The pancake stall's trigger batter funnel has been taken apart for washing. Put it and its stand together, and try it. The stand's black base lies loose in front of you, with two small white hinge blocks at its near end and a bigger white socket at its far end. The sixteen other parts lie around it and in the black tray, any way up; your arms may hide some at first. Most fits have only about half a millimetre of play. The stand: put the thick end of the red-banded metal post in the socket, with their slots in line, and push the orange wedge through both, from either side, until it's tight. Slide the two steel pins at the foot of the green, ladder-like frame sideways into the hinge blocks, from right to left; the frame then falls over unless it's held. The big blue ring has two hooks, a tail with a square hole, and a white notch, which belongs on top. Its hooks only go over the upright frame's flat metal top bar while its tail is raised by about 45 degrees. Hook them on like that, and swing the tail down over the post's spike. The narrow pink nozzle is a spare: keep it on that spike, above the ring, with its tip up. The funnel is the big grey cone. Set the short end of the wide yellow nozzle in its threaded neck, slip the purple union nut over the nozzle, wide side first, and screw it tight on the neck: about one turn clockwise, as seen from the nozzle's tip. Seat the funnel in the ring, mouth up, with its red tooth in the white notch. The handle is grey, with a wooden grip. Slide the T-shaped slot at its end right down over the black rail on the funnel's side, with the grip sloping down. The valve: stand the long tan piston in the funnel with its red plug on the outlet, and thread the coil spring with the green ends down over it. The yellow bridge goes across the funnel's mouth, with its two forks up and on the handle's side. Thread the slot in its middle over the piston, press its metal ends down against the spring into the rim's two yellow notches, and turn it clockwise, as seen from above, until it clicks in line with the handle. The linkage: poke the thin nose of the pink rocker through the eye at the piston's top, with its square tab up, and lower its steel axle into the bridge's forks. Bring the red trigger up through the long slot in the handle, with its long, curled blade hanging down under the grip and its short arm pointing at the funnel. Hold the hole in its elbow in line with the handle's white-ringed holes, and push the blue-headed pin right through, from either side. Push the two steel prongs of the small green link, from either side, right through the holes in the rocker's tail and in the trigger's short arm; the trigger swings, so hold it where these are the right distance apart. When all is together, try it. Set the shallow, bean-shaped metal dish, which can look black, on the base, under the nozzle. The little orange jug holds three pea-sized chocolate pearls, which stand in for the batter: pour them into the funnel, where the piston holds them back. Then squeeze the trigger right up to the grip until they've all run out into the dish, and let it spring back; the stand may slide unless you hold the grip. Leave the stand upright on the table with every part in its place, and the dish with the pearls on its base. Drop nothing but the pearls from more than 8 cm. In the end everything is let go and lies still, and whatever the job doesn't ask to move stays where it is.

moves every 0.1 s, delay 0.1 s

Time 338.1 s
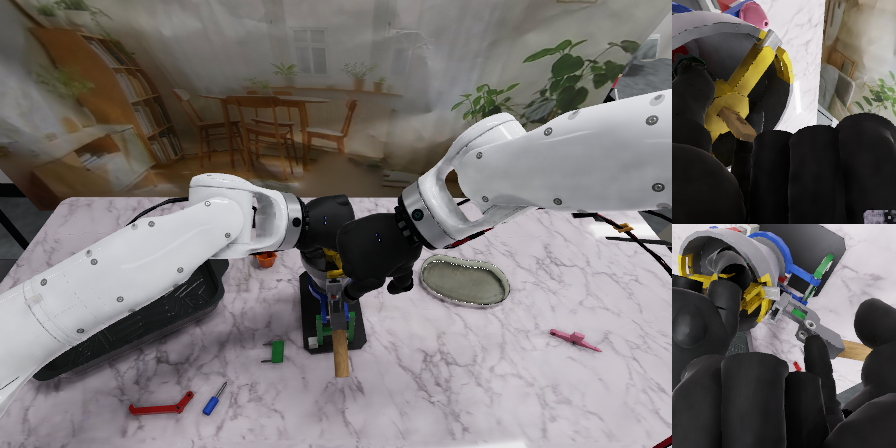C548 R515614321522598499597478489032e588516275 L499626349497598518590495544028e406587275

L497504500499510502490
L497504500499510502490
L498504500499510502490
L498504500499511501490
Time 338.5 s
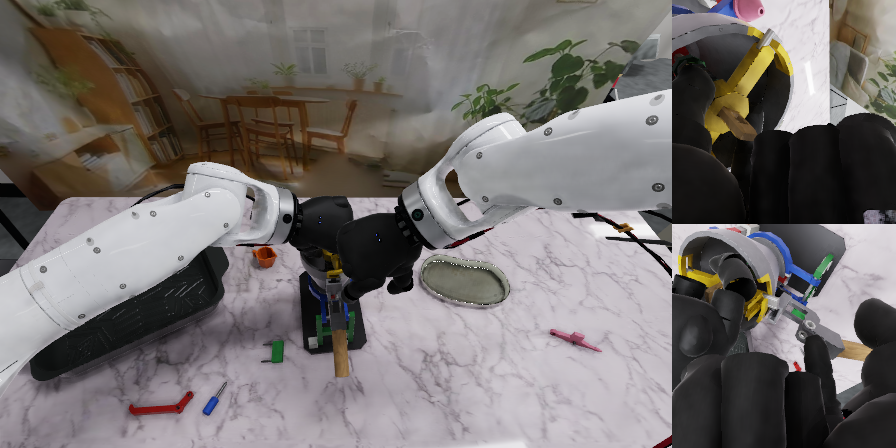C548 R515614321522598499597478489032e588516275 L498626349499598518595495530028e406584277

L498504500499511501490
L498504500499510502490
L499504500500510502490e503483511
L498504501500510502490e503481511
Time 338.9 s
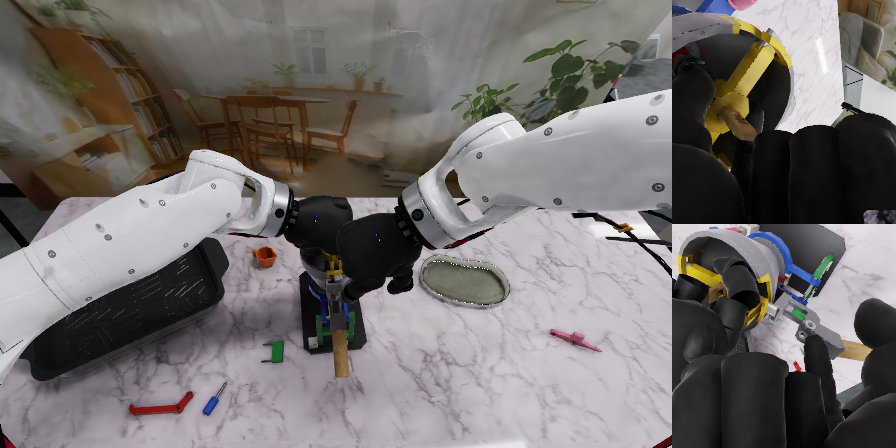C548 R515614321522598499597478489032e588516275 L499626349502598518599495515028e408579280

L497504501499511502490
L498504501499511502490
L498504501500510502490
L500500500500500500490
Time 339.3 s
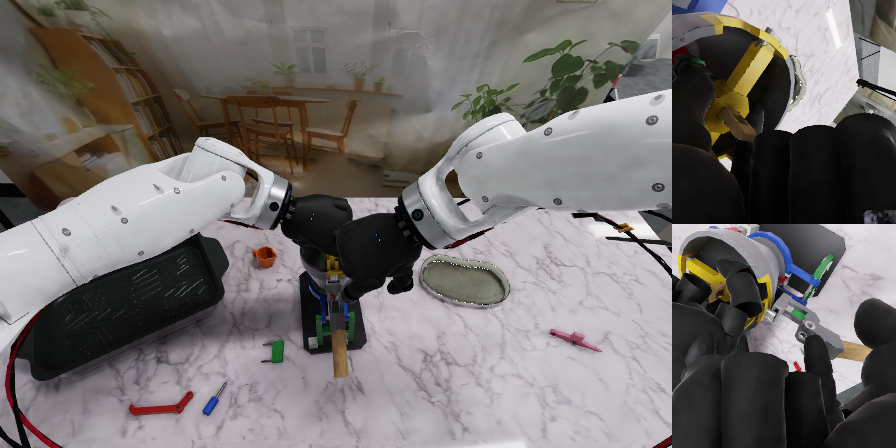C548 R515614321522598499597478489032e588516275 L499626349505598517600496498028e410574284

L500500500500500500490
hold
hold
hold
